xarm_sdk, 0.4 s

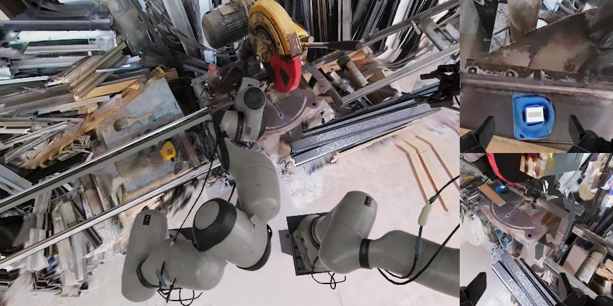R 429 -630 386, 36 61 -71, 86 -50 0, 89. L 555 -42 147, 41 8 -91, 41 -90 11, 89. Camera 25 39 1195, 29 -2 -96, -11 -99 -1
right.set_servo_cartesian([429.2, -629.6, 386.4, 179.8, -45.0, 60.0])
right.set_gripper_position(846)
left.set_servo_cartesian([554.7, -41.7, 146.8, 172.9, -23.8, 27.5])
left.set_gripper_position(846)

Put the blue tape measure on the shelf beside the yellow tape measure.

right.set_servo_cartesian([429.2, -629.6, 386.5, 179.8, -45.0, 60.0])
right.set_gripper_position(847)
left.set_servo_cartesian([564.4, -44.7, 119.3, 173.9, -24.4, 26.6])
left.set_gripper_position(848)
